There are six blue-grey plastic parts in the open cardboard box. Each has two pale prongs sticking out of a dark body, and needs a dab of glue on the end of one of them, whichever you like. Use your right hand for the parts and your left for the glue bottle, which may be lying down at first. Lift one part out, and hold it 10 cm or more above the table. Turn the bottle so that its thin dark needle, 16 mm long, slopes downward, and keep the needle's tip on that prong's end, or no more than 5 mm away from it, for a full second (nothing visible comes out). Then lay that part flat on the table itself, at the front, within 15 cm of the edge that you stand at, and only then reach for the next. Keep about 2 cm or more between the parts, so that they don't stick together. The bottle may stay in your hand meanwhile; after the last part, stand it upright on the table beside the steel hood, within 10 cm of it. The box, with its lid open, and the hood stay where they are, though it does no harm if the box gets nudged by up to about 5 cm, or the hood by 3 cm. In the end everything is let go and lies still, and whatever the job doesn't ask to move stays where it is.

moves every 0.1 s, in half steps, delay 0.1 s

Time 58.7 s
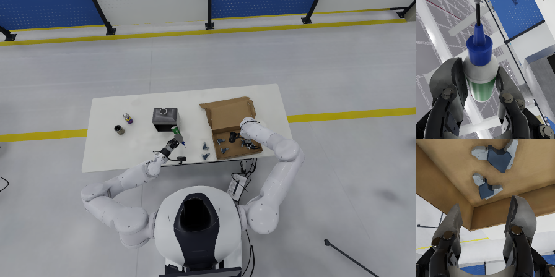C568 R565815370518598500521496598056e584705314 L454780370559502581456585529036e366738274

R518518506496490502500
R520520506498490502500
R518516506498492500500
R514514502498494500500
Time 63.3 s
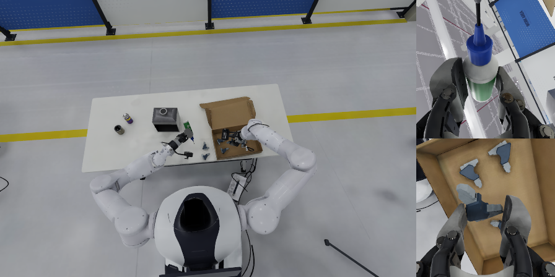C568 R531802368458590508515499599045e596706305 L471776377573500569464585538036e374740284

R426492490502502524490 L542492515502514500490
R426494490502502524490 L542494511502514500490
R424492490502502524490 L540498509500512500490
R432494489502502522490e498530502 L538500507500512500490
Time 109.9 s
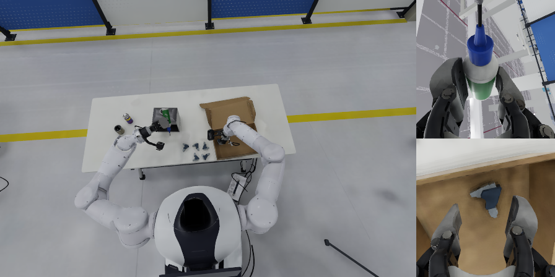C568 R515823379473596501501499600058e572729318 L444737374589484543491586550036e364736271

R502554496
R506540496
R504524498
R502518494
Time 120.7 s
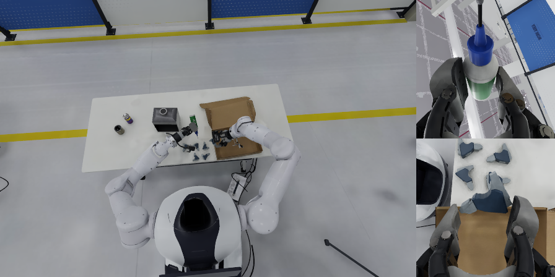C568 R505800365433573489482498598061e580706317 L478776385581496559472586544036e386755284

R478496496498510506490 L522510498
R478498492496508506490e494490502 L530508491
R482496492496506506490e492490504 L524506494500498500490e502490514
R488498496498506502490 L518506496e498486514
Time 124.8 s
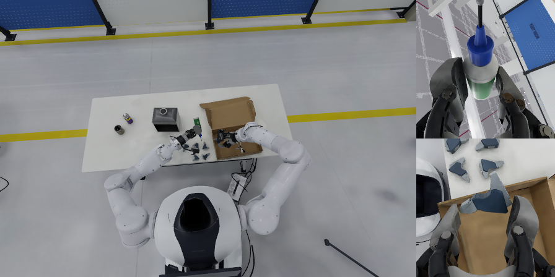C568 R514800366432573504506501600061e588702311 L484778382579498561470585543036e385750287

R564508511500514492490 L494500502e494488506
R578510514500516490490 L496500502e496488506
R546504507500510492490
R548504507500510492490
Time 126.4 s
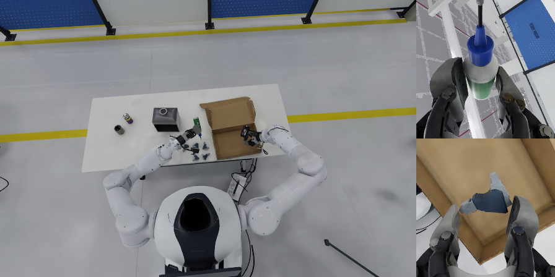C568 R558805372451585520538500593061e603702297 L483778383579498561469585543036e384748289

R566506511496514492490e512510488
R584508512496516490490e512512486
R552506509498510494490
R550504507498510494490
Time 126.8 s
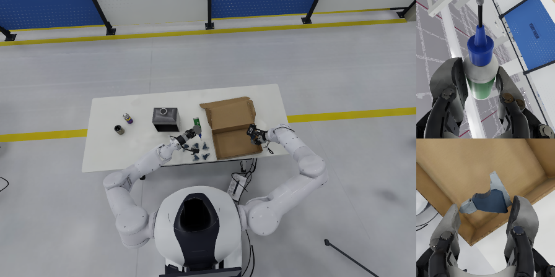C568 R570806374457588522545500589061e604704295 L483778382579498561469585543036e384748289

R566508507494512492490
R584510510494516490490
R556508505496510492490
R554514503496512492490
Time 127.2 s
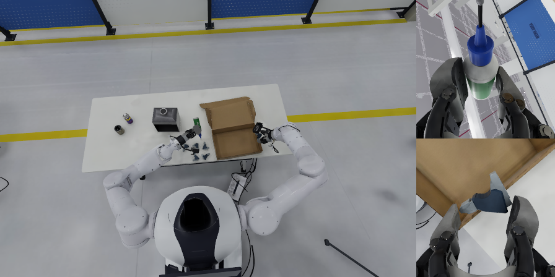C568 R582807376463590523553500585061e604704296 L483778382579498561469585543036e384748289

R564520505494516490490
R582524506494518486490
R564542505494518488490
R546562501492518488490
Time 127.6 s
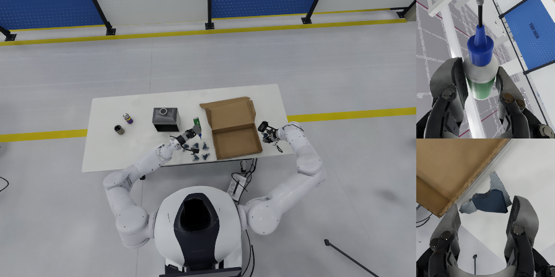C568 R593811378471593523561500579061e603706298 L483778383579498561469585543036e384748289

R536570497490516490490
R526542497494510492490e488530514
R518534498496506494490e494528506 Le498490506
R506536502498508496490 Le498490506
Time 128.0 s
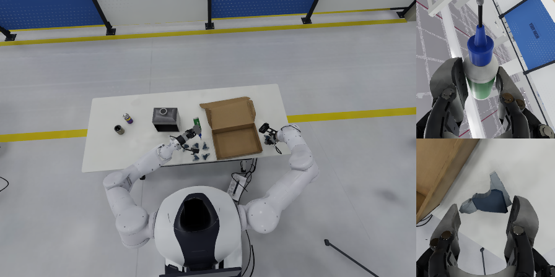C568 R598821377477595521568500573061e599712302 L483778383579498561470585543036e384748289

R506540498496508496490
R506532498496506496490
R510524500498504496490
R508520500
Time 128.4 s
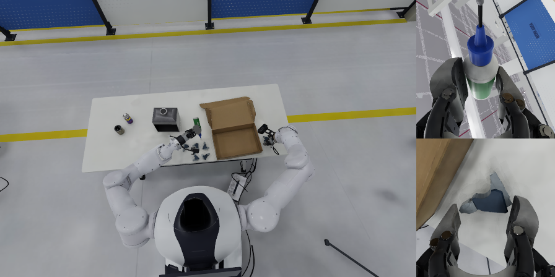C568 R598828377479596520571501570061e597716304 L483778383579498561470585543036e384747290

R508516500498504496490
R506512500
R506510500
R508514500
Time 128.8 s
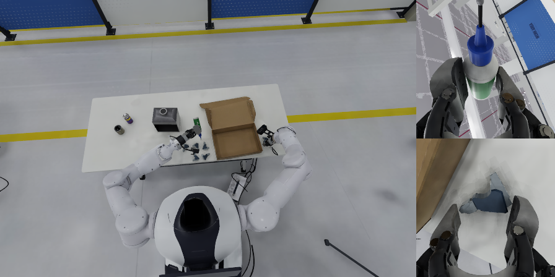C568 R598831377481596519572501569061e595719306 L483778382579498561469585543036e384747290

R508514500
R506508500500500498514
R506502500500500500511
R504500500500500500507
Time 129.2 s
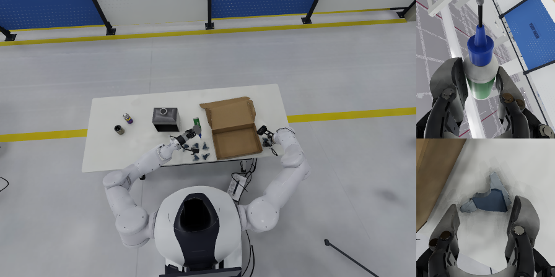C568 R598833377481596519572501569067e594720306 L483778383579498561469585543036e384746290

R506500500
R506500500
R506500500
R504500498
hold
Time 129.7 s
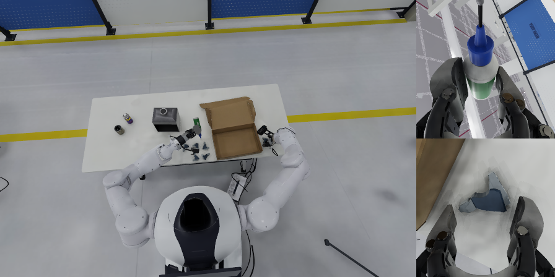C568 R598833377481596519572501569071e594720306 L483778383579498561469585543036e384746290

hold
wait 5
R500484500 L492500496494496494490
R500468500 L484500490488492486490
R500446498 L480502484484492480490
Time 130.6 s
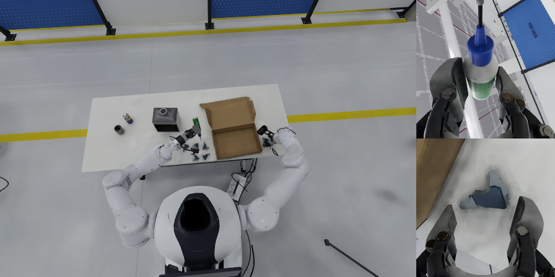C568 R599831377481596519572501569071e595718305 L482778382578497563471587540036e383747289

R500434492 L478502482482492476490
R498444494 L482500488488492482490
R496446486 L486500488488492484490
R497440472 L486500488486492480490
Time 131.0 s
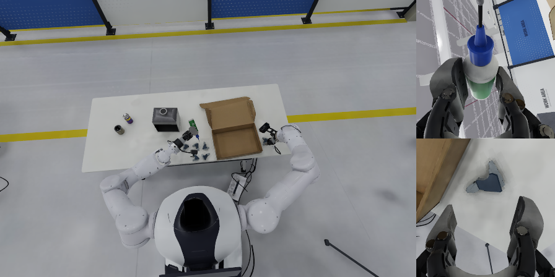C568 R599819375481596519572500569071e601711300 L477778380573494568482594528036e381749285

R499434470 L484502488486492480490
R495438464e545486429 L484502490486492480490
R495444454e546500419 L484500490486492480490
R491446454 L486500490486492480490
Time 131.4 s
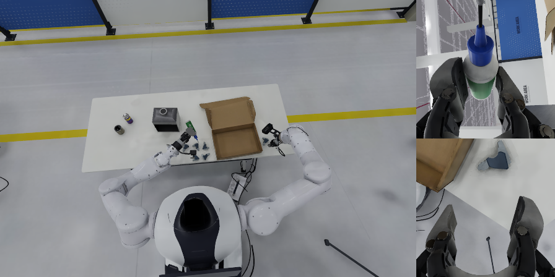C568 R601808367483597518573500569071e609706288 L474778378568491573494598517036e379750281

R490464478 L482500488482492476490
R492484498 L480502488479490472490
R496496502 L470506487479488470490
L460510483477488470490
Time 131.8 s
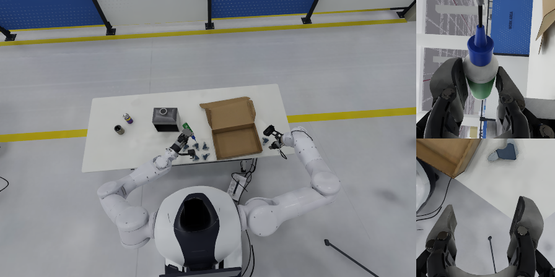C568 R600802363481596519572501569071e613706279 L469778376560490579512599504036e377752277

L458514491477488472490
L466514497479488472490
L474518503479488470490e504520476
L474524509479490470490e508522480
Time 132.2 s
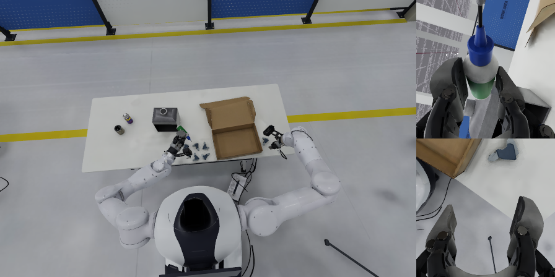C568 R600802363481596519572501569071e613706279 L460782376550492586532594490036e375753272

L480524512477488470490
L482522514477488470490
L490520512479488470490
L490524514479488472490
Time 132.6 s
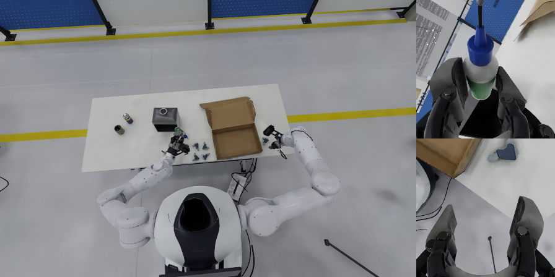C568 R600802363481596519572501569071e613706279 L456787378541497591553582479036e377757270

L494526516479488470490
L494526516479488470490
L494526516479488470490
L494526518479488470490
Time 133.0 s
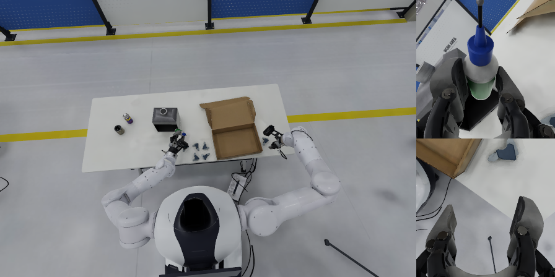C568 R600802363481596519572501569071e613706279 L454792382532504595571565473036e381761269

L494526518479488472490
L496524516479488472490
L496526516477488470490
L498528516477488470490
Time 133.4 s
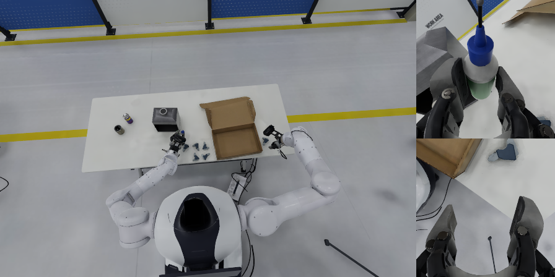C568 R600802363481596519572501569071e613706279 L452798385525513596585544471036e385764269

L496532518479488470490
L498536518479488470490
L498536516479488470490
L502534512479488472490
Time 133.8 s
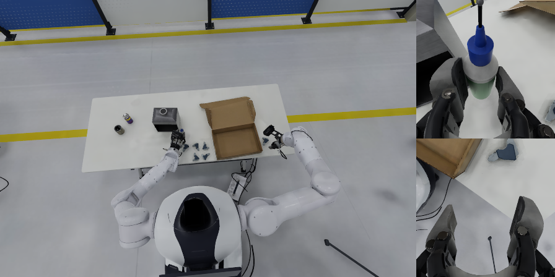C568 R600802363481596519572501569071e613706279 L452805389521524595595520474036e390767269

L502520506488492484490
L502516506492494486490
L502520506490494484490
L502520504490494486490
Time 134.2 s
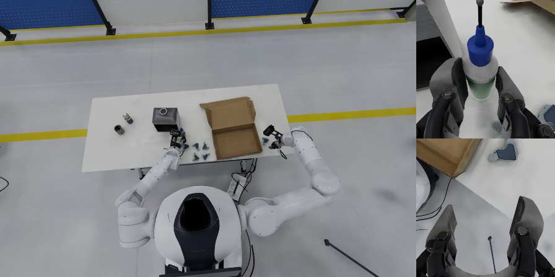C568 R600802363481596519572501569071e613706279 L452810390519531593598504479036e394769269

L502512502494496490490
L502510502e514510494
L502512502
L500516500
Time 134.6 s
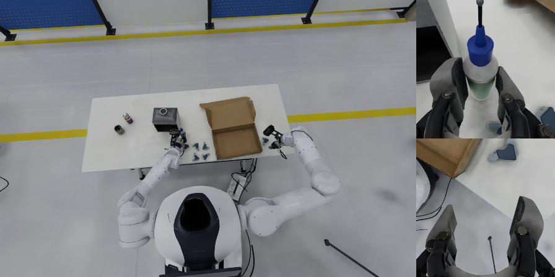C568 R600802363481596519572501569071e613706279 L452813391519534592598498481036e397771269

L500514500
L502512500
L504506500
hold
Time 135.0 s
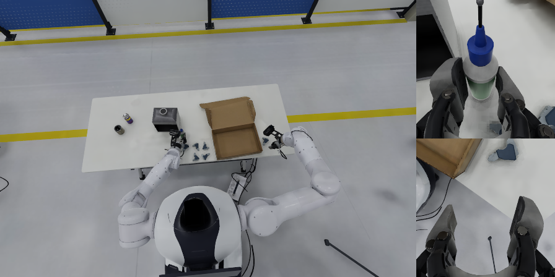C568 R600802363481596519572501569071e613706279 L452816391518534592598498481036e398771269

L504498500
L504498500
hold
hold
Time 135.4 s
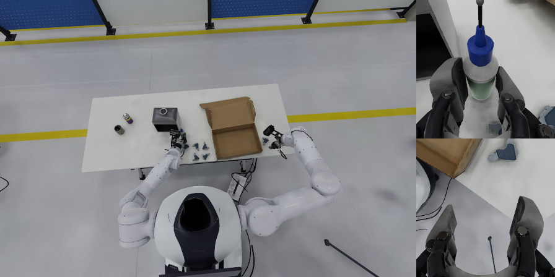C568 R600802363481596519572501569071e613706279 L452816391519534592598498481036e398771269

L500502500
L500504500
L498506500
L500506500
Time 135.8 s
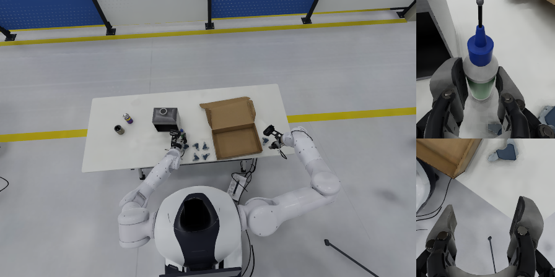C568 R600802363481596519572501569071e613706279 L452816391519533592598498481036e399772269

L500508500
L500508500
L500508500
L500506500
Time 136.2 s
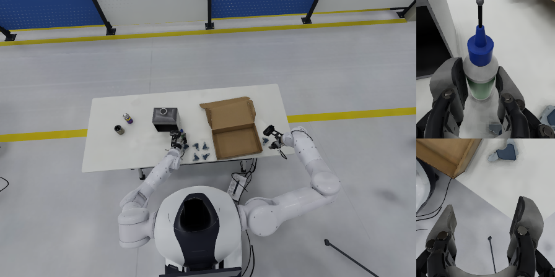C568 R600802363481596519572501569071e613706279 L452817391519533592598498481036e399772269

L500506500
L500510498
L500500500
L500500500500500500490
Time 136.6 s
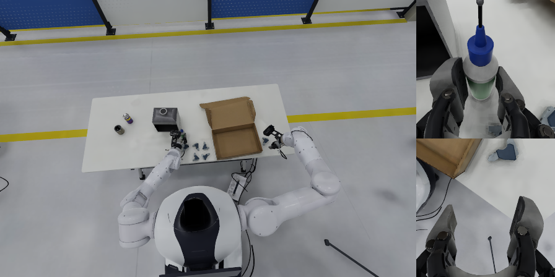C568 R600802363481596519572501569071e613706279 L452818391519533593598498481036e400772269

hold
hold
hold
L500502500500500500535
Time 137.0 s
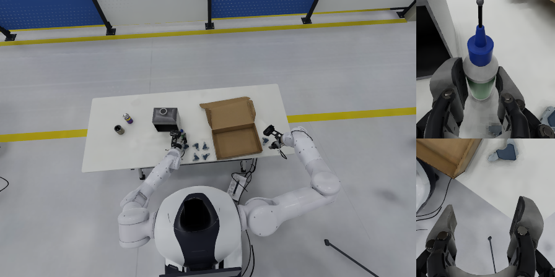C568 R600802363481596519572501569071e613706279 L452818391519532593598498481036e400772269

L500502500500500500535
L500502500500500500527
L500500500500500500508
hold
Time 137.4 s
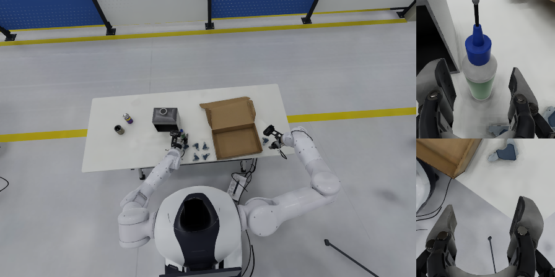C568 R600802363481596519572501569071e613706279 L452818391519532593598498481069e399772268

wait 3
L496498478
L491494456
L487486440
L489478442
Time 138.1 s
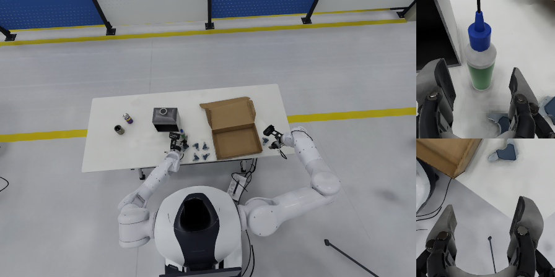C568 R600802363481596519572501569071e613706279 L451817387518532593598498481070e397772266

L493476450
L495486472
L493468466
L487444450
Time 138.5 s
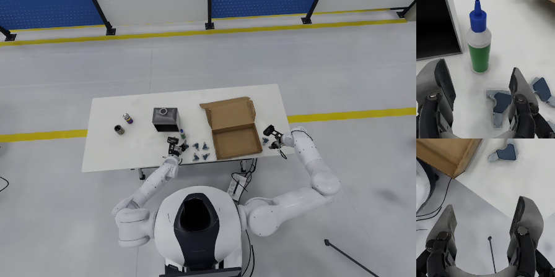C568 R600802363481596519572501569071e613706279 L450813377519533593598498481070e390771258

L493456464
L500484488
hold
hold
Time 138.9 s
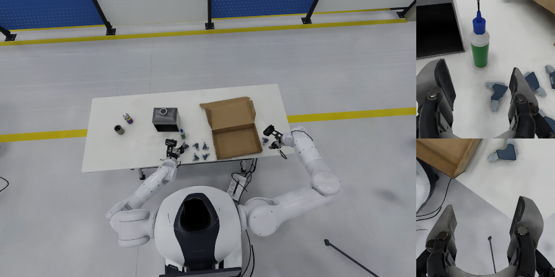C568 R600802363481596519572501569071e613706279 L449807372519532593598498481070e385769254

hold
hold
hold
hold
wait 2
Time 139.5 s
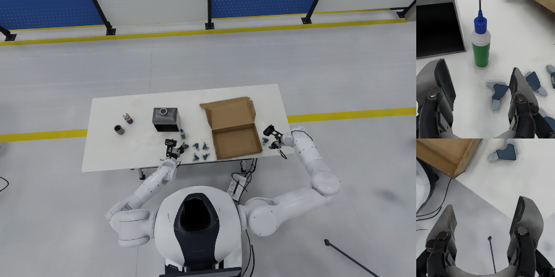C568 R600802363481596519572501569071e613706279 L448807372519532593598498481070e385768254

hold
hold
hold
hold
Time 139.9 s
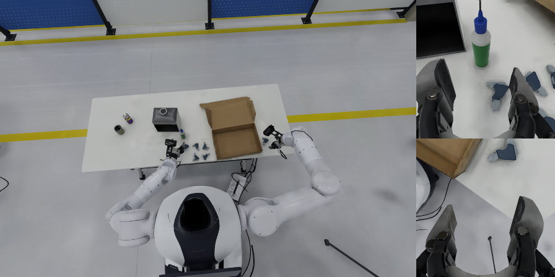C568 R600802363481596519572501569071e613706279 L448807372519532593598498481070e385768254

hold
hold
hold
hold
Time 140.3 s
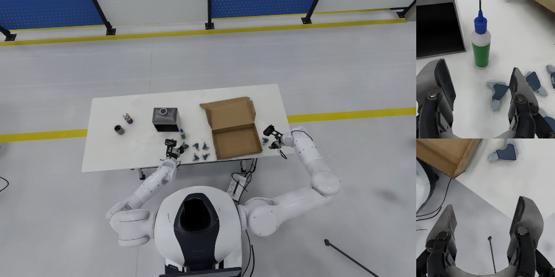C568 R600802363481596519572501569071e613706279 L448807372519532593598498481070e385768254

done
